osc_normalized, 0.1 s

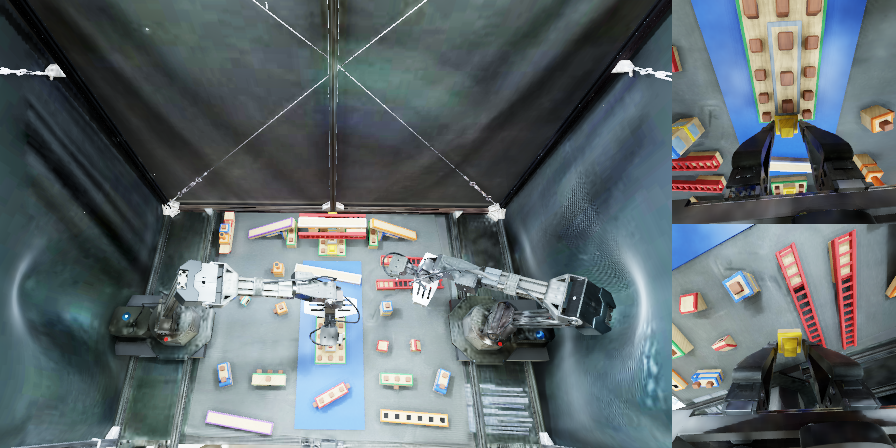R 102 -263 112, 5 8 -100, 94 -35 1, 31. L 39 -1 56, -3 -1 -100, 0 100 -1, 31. Camera -248 -11 1233, 45 0 -89, 1 -100 1

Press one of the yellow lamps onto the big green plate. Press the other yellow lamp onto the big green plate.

[0.000, 0.000, 0.000, 0.000, 0.000, 0.000, 1.00, 0.000, 0.005, -0.014, 0.008, -0.001, -0.001, 1.00]
